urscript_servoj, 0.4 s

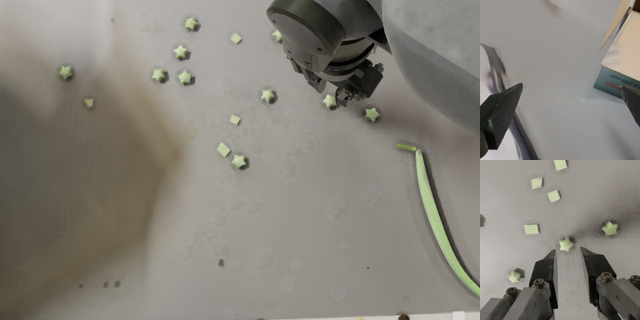R joints -14 41 -48 93 147 -10 70, 402 -226 32, -1 0 -100, -54 -84 1, 24. L joints 103 -46 -87 -86 -25 11 74, 289 580 254, 71 -39 -59, -47 -88 1, 88. Camera 146 -197 857, 21 8 -97, 3 -100 -8
servoj([-0.2362, 0.7085, -0.8294, 1.6159, 2.5610, -0.1751, 1.2277]) # right
rq_move(186) # right
servoj([1.7998, -0.7979, -1.5261, -1.4954, -0.4390, 0.1895, 1.2991]) # left
rq_move(0) # left

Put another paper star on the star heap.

servoj([-0.2483, 0.7213, -0.8404, 1.5911, 2.5456, -0.1732, 1.2028]) # right
rq_move(184) # right
